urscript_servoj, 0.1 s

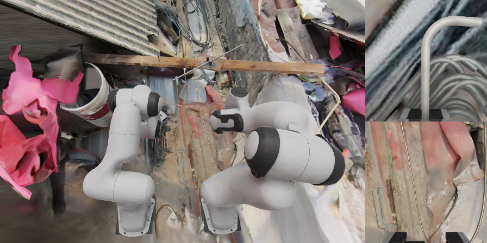R joints 23 -20 -37 -165 -22 147 52, 339 -262 278, 0 0 -100, 0 -100 0, 34. L joints -8 60 0 -121 -4 188 -4, 505 141 -42, 13 -1 -99, 69 -72 10, 6. Camera -192 -11 1216, 51 -2 -86, -3 -100 1
servoj([0.4031, -0.3462, -0.6386, -2.8857, -0.3803, 2.5702, 0.9036]) # right
rq_move(143) # right
servoj([-0.1433, 1.0443, -0.0021, -2.1059, -0.0676, 3.2826, -0.0642]) # left
rq_move(235) # left

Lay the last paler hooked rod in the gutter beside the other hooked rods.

rq_move(138) # right
servoj([-0.1508, 0.9744, -0.0011, -2.1594, -0.0680, 3.2649, -0.0629]) # left
rq_move(255) # left
